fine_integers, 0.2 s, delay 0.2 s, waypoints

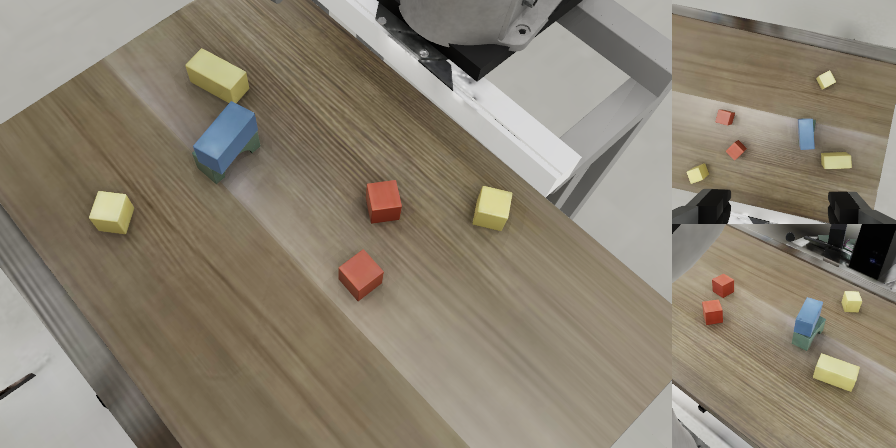R 305 36 277, 0 -1 -100, 21 -98 1, 55. Camera 470 323 558, -29 -34 -90, -75 66 -1
30507,3550,27655,31187,3318,-14,5480

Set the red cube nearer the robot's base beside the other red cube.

27418,7607,20655,30563,7196,-912,5617
